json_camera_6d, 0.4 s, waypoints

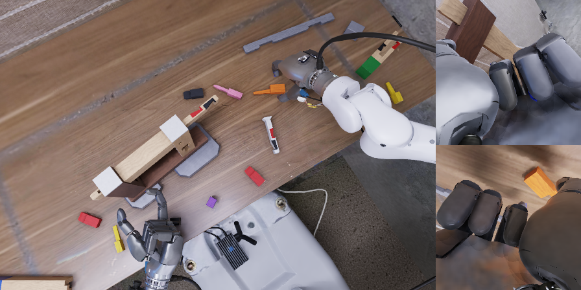R 176 -166 785, -18 20 96, 5 98 -19, 54, tips -26 -132 239, -25 -194 239, -4 -138 138, 19 -142 130, 32 -145 124. L -180 131 605, -53 -77 -35, 80 -60 10, 62, tips -56 133 232, -54 203 232, -18 138 131, 4 142 127, 22 145 123. Camera 768, 0 -21 -98
{"right": {"position": [0.176, -0.166, 0.785], "rotation": [0.983, -0.010, 0.183, 0.046, 0.981, -0.190], "gripper": 0.054, "thumb": [-0.026, -0.132, 0.239], "index": [-0.025, -0.194, 0.239], "middle": [-0.004, -0.138, 0.138], "ring": [0.019, -0.142, 0.130], "little": [0.032, -0.145, 0.124]}, "left": {"position": [-0.180, 0.131, 0.605], "rotation": [0.283, 0.225, -0.932, 0.797, -0.596, 0.098], "gripper": 0.062, "thumb": [-0.056, 0.133, 0.232], "index": [-0.054, 0.203, 0.232], "middle": [-0.018, 0.138, 0.131], "ring": [0.004, 0.142, 0.127], "little": [0.022, 0.145, 0.123]}}

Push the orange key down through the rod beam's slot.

{"right": {"position": [0.183, -0.164, 0.811], "rotation": [0.985, -0.003, 0.174, 0.035, 0.982, -0.185], "gripper": 0.034, "thumb": [-0.023, -0.142, 0.237], "index": [-0.020, -0.182, 0.236], "middle": [-0.004, -0.138, 0.138], "ring": [0.019, -0.142, 0.130], "little": [0.032, -0.145, 0.124]}, "left": {"position": [-0.180, 0.131, 0.605], "rotation": [0.283, 0.225, -0.932, 0.797, -0.596, 0.098], "gripper": 0.064, "thumb": [-0.056, 0.133, 0.232], "index": [-0.054, 0.203, 0.232], "middle": [-0.018, 0.138, 0.131], "ring": [0.004, 0.142, 0.127], "little": [0.022, 0.145, 0.123]}}
